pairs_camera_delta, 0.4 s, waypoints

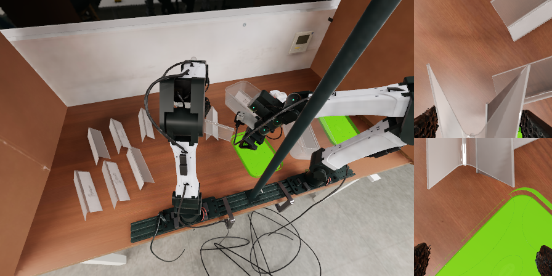R 157 1 697, -41 39 83, 44 -71 55, 82. L -36 -65 737, -1 64 77, 41 -69 59, 61. Camera 667, 0 -61 -79

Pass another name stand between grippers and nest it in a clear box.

R: position x=-9 y=-10 z=-7 rotation rx=+0.6 ry=-2.2 rz=+0.3 | L: position x=+8 y=-11 z=-6 rotation rx=+1.5 ry=+0.4 rz=-0.4 grip=-4
